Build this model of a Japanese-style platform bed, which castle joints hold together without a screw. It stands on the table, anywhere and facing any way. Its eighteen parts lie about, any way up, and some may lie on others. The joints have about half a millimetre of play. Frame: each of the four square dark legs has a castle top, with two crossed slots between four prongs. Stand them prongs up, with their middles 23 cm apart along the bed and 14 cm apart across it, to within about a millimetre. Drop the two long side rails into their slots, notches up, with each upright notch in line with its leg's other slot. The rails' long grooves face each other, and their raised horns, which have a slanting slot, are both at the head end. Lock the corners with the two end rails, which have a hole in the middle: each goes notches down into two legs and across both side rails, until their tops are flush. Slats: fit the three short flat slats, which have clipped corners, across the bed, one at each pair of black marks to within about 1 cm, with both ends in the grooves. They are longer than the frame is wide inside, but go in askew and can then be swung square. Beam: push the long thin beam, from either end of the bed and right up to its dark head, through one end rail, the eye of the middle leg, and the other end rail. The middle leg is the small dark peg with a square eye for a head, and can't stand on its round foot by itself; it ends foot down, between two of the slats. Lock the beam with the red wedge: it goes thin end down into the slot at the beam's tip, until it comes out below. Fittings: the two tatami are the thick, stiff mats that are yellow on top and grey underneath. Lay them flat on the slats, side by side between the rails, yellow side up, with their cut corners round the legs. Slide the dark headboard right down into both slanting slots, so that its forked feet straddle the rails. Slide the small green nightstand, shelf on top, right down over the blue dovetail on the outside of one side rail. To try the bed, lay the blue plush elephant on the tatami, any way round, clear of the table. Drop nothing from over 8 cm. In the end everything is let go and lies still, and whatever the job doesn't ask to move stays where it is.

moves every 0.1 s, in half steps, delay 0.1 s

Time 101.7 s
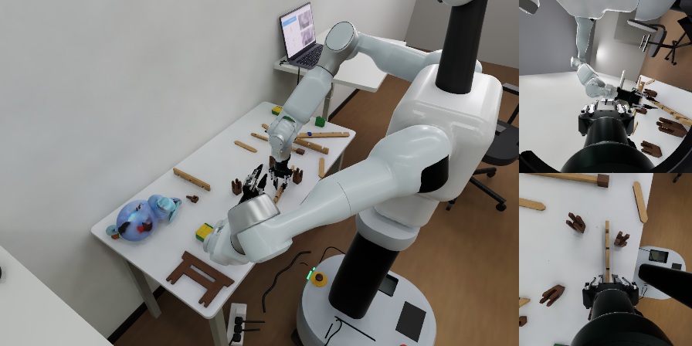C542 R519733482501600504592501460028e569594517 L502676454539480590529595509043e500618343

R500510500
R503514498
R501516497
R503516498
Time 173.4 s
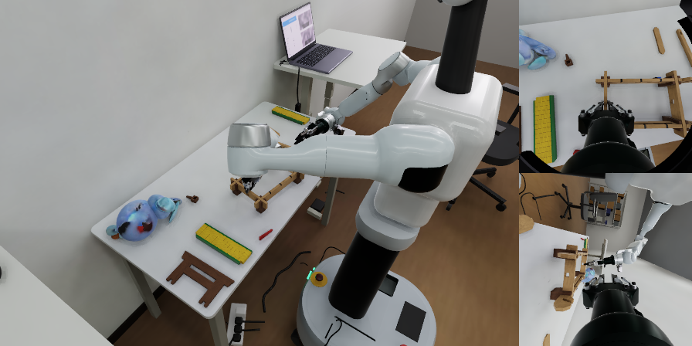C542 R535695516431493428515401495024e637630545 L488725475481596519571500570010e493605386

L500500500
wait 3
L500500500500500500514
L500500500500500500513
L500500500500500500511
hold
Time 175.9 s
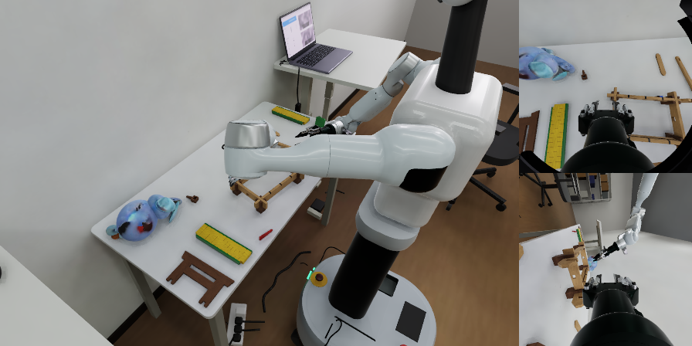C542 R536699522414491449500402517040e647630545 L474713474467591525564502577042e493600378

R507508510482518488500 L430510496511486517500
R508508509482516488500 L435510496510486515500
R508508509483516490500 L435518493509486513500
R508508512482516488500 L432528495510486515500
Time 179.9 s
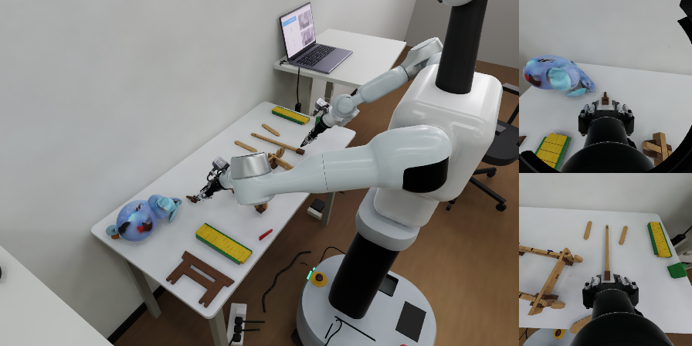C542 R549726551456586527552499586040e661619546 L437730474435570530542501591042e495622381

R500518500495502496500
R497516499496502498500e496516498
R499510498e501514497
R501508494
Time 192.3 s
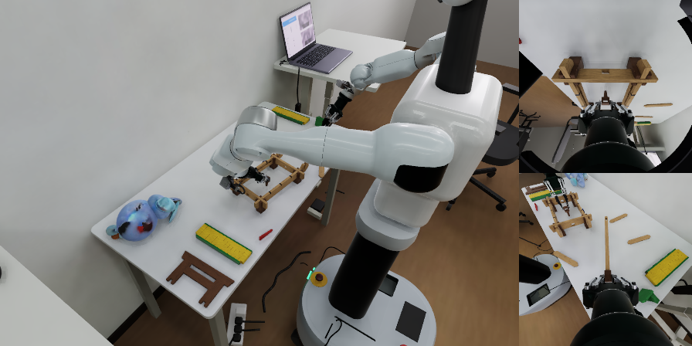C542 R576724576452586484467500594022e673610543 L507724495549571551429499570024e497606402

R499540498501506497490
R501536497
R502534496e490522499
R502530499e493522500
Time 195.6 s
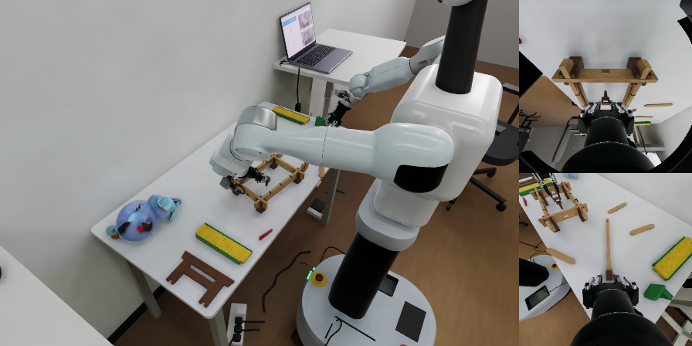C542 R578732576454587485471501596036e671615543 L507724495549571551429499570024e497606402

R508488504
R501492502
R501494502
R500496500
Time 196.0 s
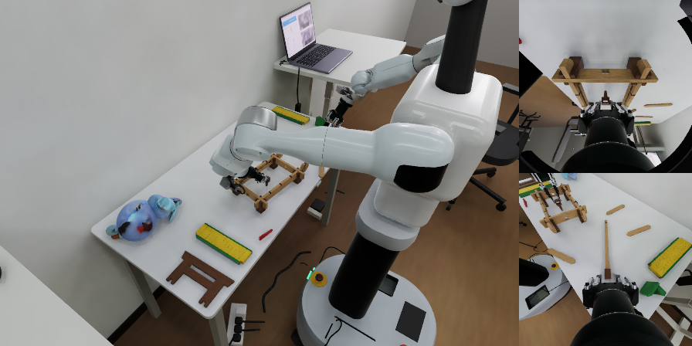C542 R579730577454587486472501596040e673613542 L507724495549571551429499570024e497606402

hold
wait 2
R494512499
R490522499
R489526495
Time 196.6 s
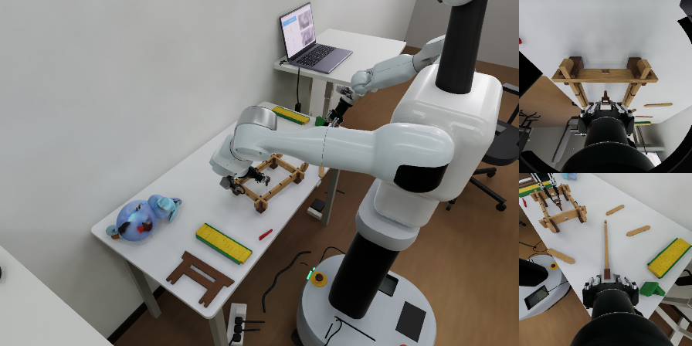C542 R578730577453587486472500596040e673613542 L507724495549571551429499570024e497606402

R493526493
R494522494
R495520496
R495518496
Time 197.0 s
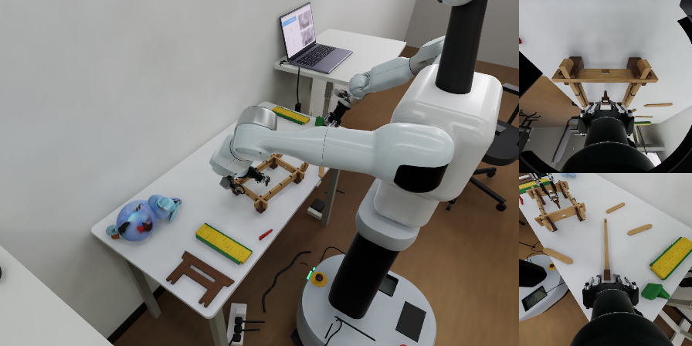C542 R577734577453587486472500596040e670615543 L507724495549571551429499570024e497606402

R497518495
R497520495
R497516495
R499510496
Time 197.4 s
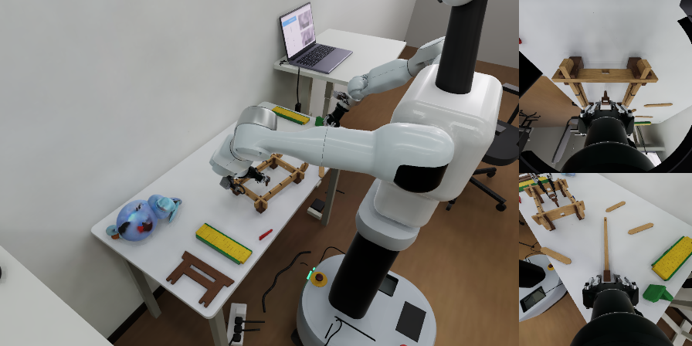C542 R576737577453587486472500596040e669617543 L507724495549571551429499570024e497606402

R501506497
R501504497500500500460
R501504497500498500460
R501504497498498501472
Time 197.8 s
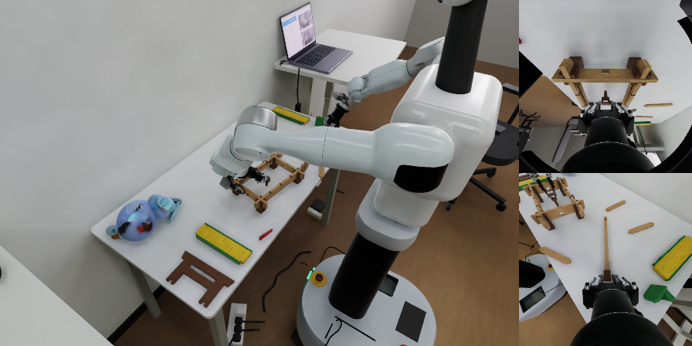C542 R576737577453587486472500596025e668617543 L507724495549571551429499570024e497606402

R501504497500500500479
R502502499499500498479
R502502499500500500479
hold
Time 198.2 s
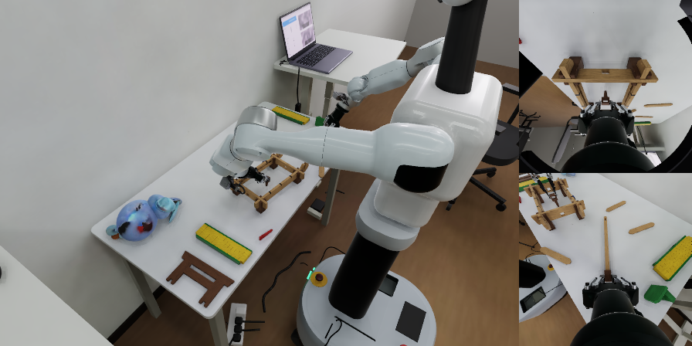C542 R576737577453587486472501596022e668617543 L507724495549571551429499570024e497606402

hold
hold
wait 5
R503470498
R503438498
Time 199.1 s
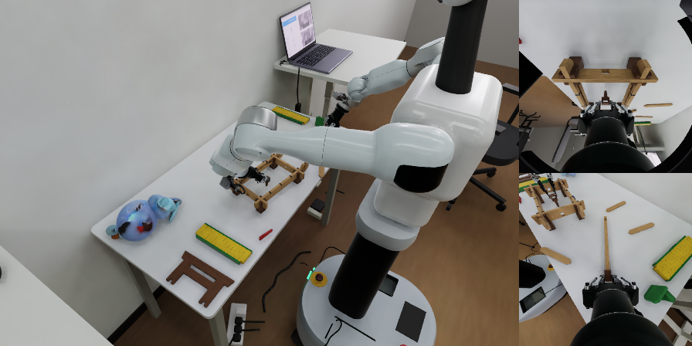C542 R576737576453587486472501596022e669616543 L507724495549571551429499570024e497606402

R503404501501486504490
R505388504501476509490
R509398506503472508490
R512412504503470508490
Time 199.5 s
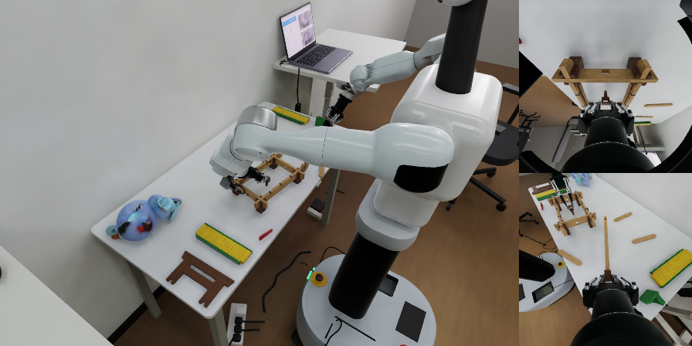C542 R577724574454587480463502593022e674612542 L507724495549571551429499570024e497606402

R510448501502468506490
R509478503502468503490
R510520501502468499490
R505542497501472497490
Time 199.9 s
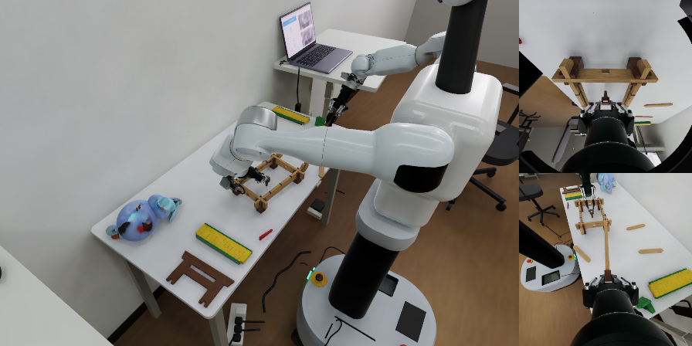C542 R581714573458585469440499580022e673610542 L507724495549571551429499570024e497606402

R506546494501478497490
R501540494501488497490
R501532497
R501526497500496500490e490522499
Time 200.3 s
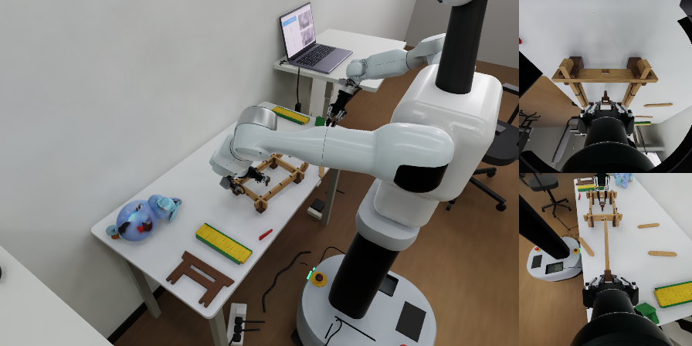C542 R582722572464586465430500572022e667614544 L507724495549571551429499570024e497606402

R502522499e492520498
R500518500
R500516500
R498514501
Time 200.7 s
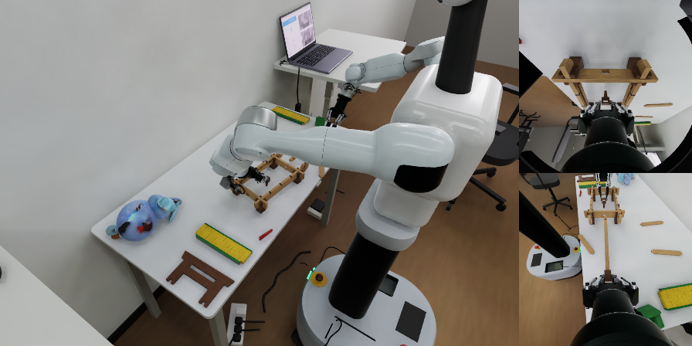C542 R583726572464586464429500571022e666617544 L507724495549571551429499570024e497606402

R500514500500498500490
R503514501
R501508502
hold
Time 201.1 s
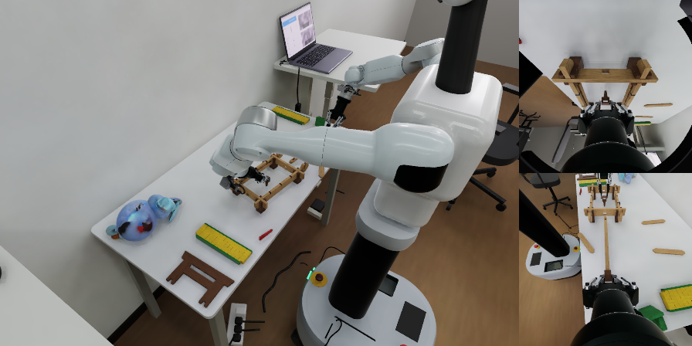C542 R583729572465586464429500570022e664618545 L507724495549571551429499570024e497606402

hold
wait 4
R493498493 L500502500
R486498486 L500506500
R479496480500498500490 L502508499
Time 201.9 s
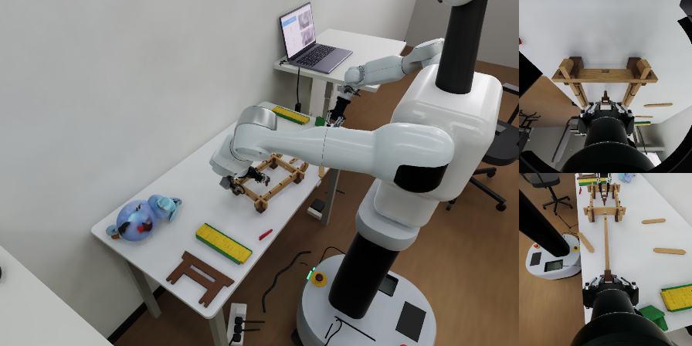C542 R582729571465586464429500570022e664619545 L507725495549571551429499570024e497606402

R481496482 L503508501
R482498483 L503508501e497518488
R484498484 L501508502e498520487
R487498487
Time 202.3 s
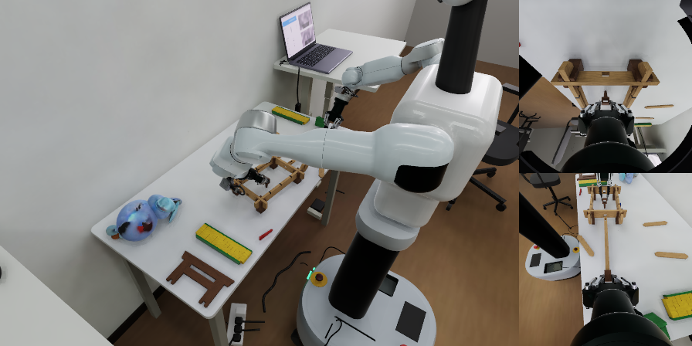C542 R579729568465586464428500570022e664619545 L507726495549571550429499571024e497608401

R487498487
R492500491
R491500489
R491500489
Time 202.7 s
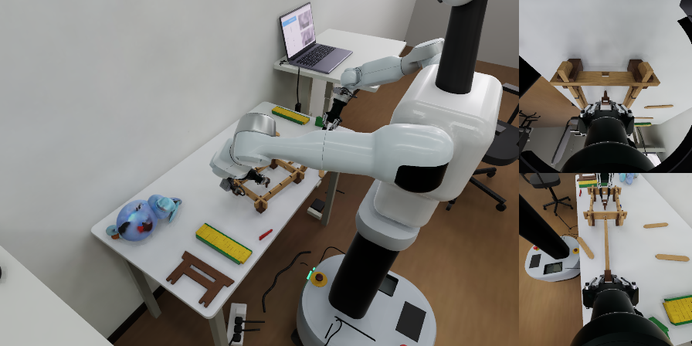C542 R577729566465586464428500570022e664619545 L507726495549571551429499570024e497609400

R492498491 Le498510489
R492498491 Le497510488
R491498489
R492498491
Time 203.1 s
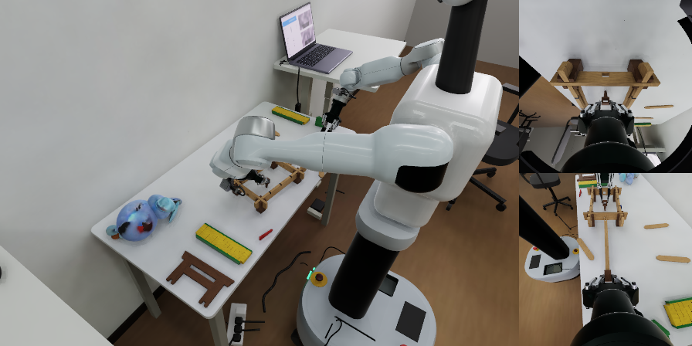C542 R576729565465586464428500570022e664619545 L507727495549571551429499570024e496610399

R494498494
R496500498
hold
hold
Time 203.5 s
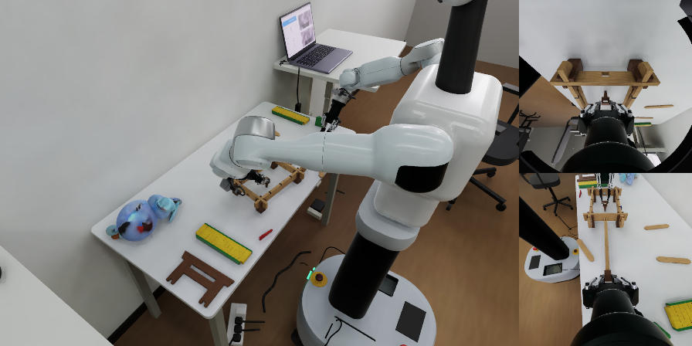C542 R575729564465586464428500570022e664619545 L507726495549571551429499571024e496610399

hold
hold
R478500478
R458500456
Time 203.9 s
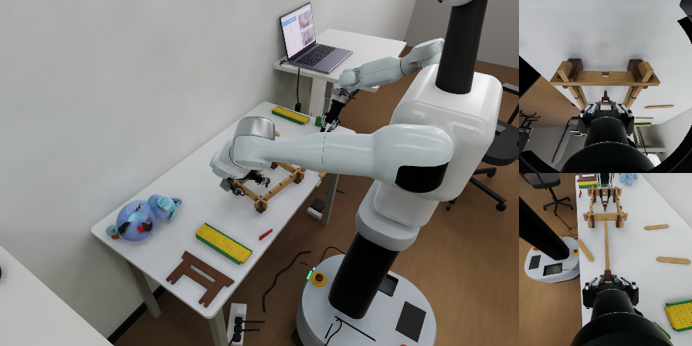C542 R575729564465586464428500570022e664619545 L507726495549571551429499571024e496610399

R463498460
R462498458
R457500454
R463498460
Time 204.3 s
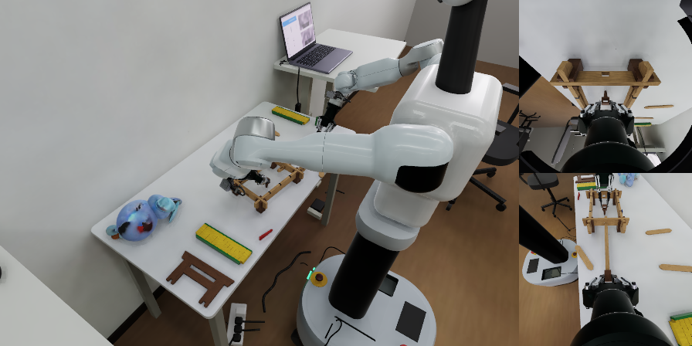C542 R567729556465587464429500570022e662619545 L507726495549571551429499570024e496611398

R462498458 Le498508489
R457500454 Le498508489
R462500458
R479498476
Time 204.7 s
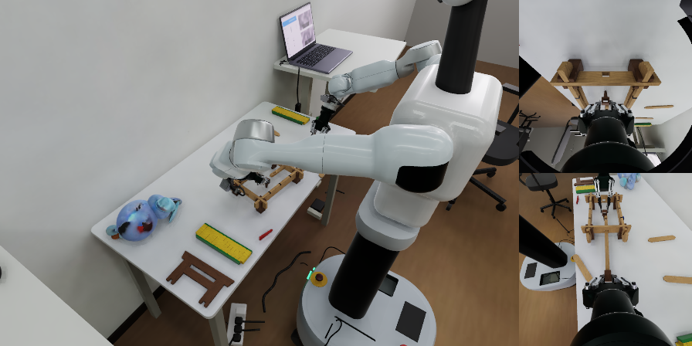C542 R561729549465587464429500570022e660621545 L507727495549571551429499570024e496611397

R489500488
R488498486
R488498486
R488498486
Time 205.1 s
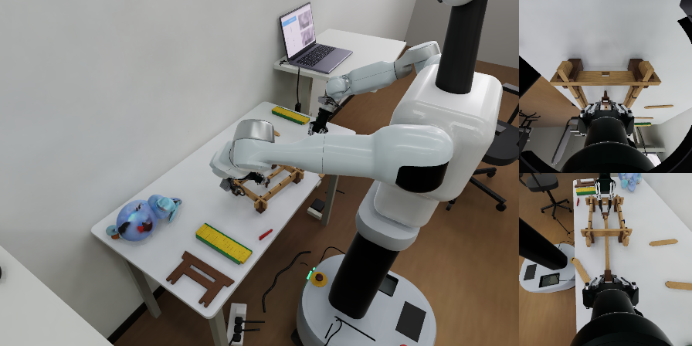C542 R557729546465587464428500570022e658621546 L507726495549571551429499570024e496611397

R488500486
R475498473
R462498461
R451496449e479524497 L503500498
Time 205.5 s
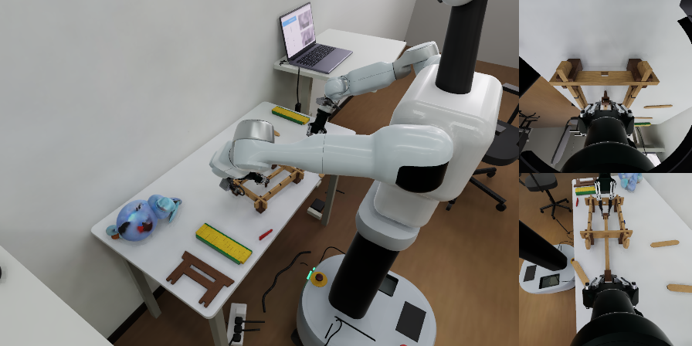C542 R556729544466587464429501570022e657622546 L507726495549571551429498570024e496611397

R439494435e473528496 L507502500e499510491
R440496429497496502490 L512504499e500512493
R455500448 L507500500
R454498449 L503502498
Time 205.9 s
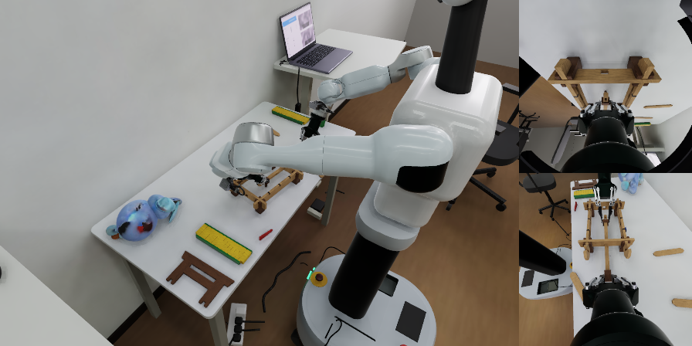C542 R547729536466587465429501570022e653626545 L507726495549571551429498570024e496612396

R455496448 L503504498
R467496457 L503504498
R477498470 L503502498
R484498480
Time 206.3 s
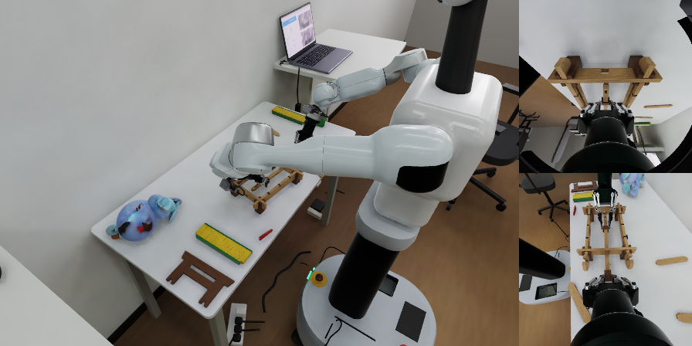C542 R540729528466587465429500570022e649628545 L507726495549571551429499570024e496612396

R485498481
R485498481
R487498480
R488498482
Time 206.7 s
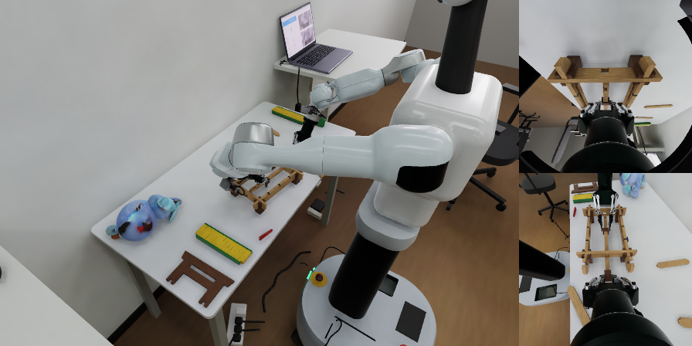C542 R538729526466587465429501570022e647629545 L507726495549571551429498570024e496612396

R488498482
R485500481
R484500480
R484500480
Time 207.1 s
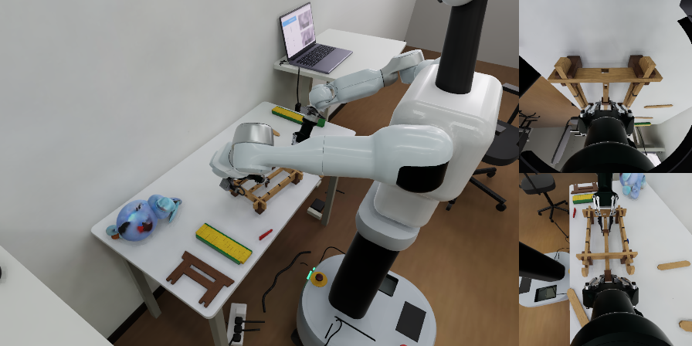C542 R537729525466587465429500570022e646629545 L507726495549571551429499570024e496612396

R484500480 Le500510493
R488500482 Le500510493
R489500483
R494500487
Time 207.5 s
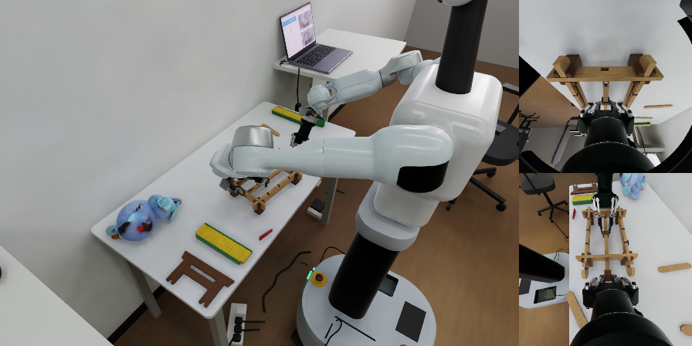C542 R535729523466587465429500570022e645630545 L507726495549571551429498570024e496613395

R495500489
R495500489
R495500489
R495500489
R495500489
R495500489
R497500495 L500500500502500499514
R500500500500500500490 L500500500500500500513
L500500500500500500511
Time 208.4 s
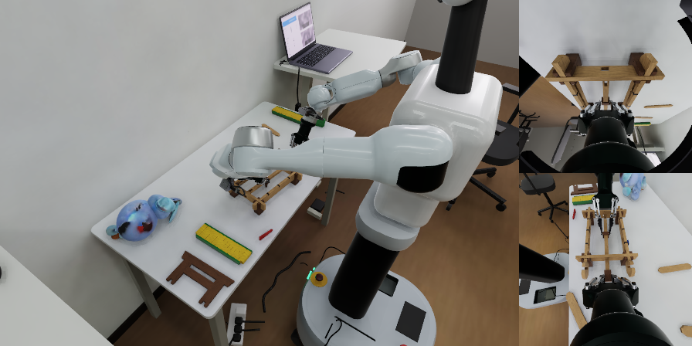C542 R535729523466587465428500570022e645630545 L508726495549571551429499570029e496614395

L493496504
R504500507498498501490 L491496504
R509498513498494501490 L491496504
R511500512 L489484498
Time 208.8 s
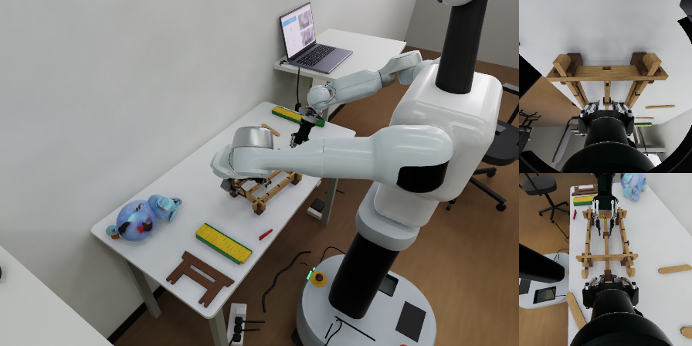C542 R535729523466587464427500569022e645630545 L508727495549571551429499571036e496614394

R507500510 L488476493
R503500505 L488474489
R503500505 L493486493
R502500503 L496490493
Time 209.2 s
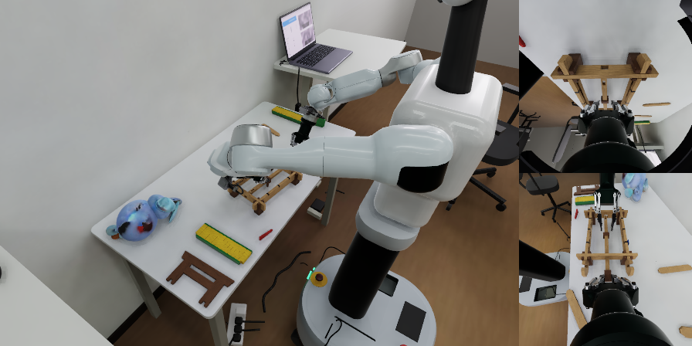C542 R536729524466587463427500568022e645629545 L506723494549571551429498570036e495611393

R502502503 L496490493
L493486493
L493486493
L494486492
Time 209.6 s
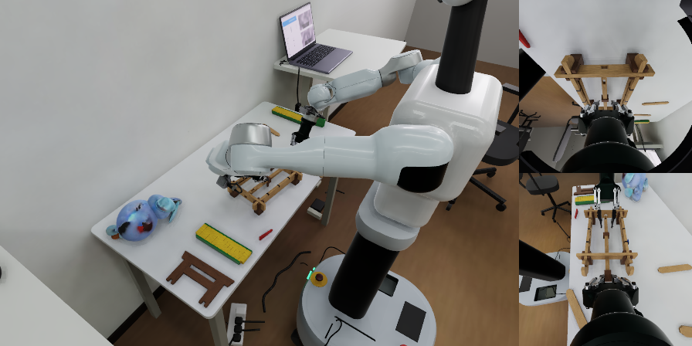C542 R536729524466587463427500568022e645629545 L505720493549571551429498571036e495610392

L496488493
L498494497
hold
hold
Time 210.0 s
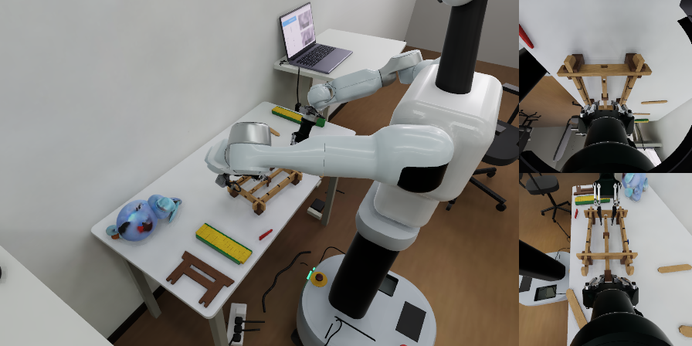C542 R536729525466587463427500568022e645629545 L504719492549571551429498571036e494608390

hold
R497502495
R492502491
R489502488
R484500484
R483500482
R484500480
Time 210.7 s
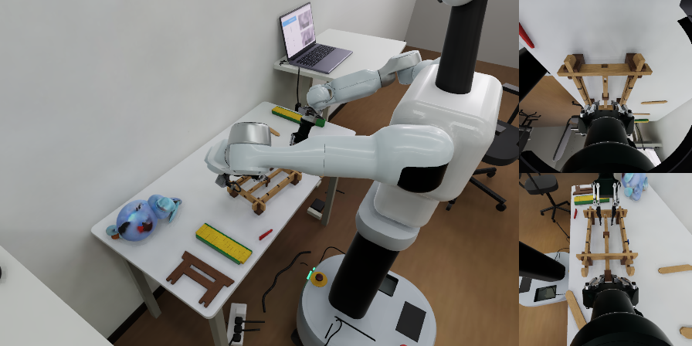C542 R535729524467587464427501568022e644630545 L504719492549571551429498570036e494608390

R490500485
R489498483
R488498482
R484498477
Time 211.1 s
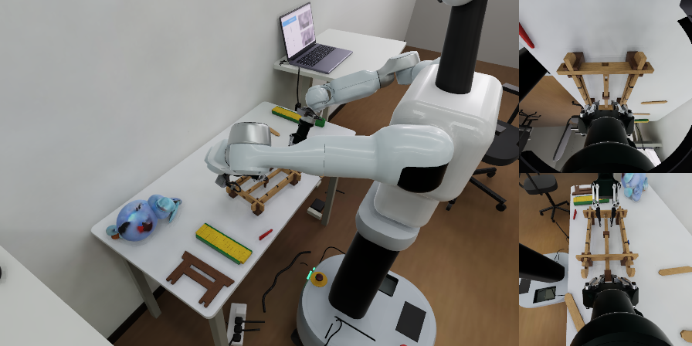C542 R533729522467587464427500569022e643630545 L504719492549571551429498570036e494608390

R487498480
R492498484
R495498489
R496498491
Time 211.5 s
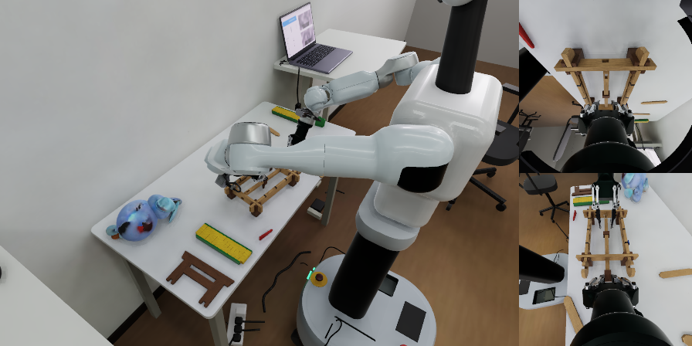C542 R532729521467587464427500568022e642631545 L504719492549571551429498570036e494608390

R496498491
R497500492
R498500494
R499500496
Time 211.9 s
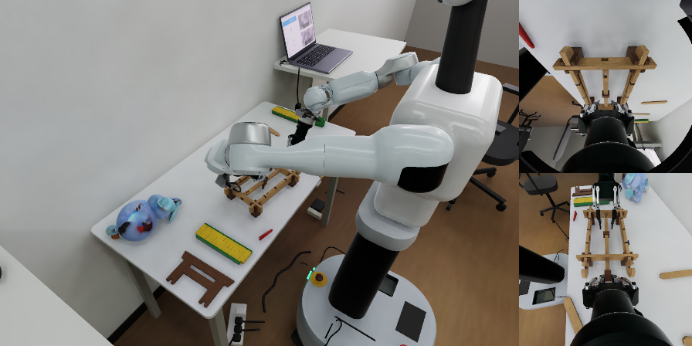C542 R532729520467587464427500568022e641631545 L504719492549571551429498570036e494608390

hold
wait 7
R503498505
R507498510
R509496513
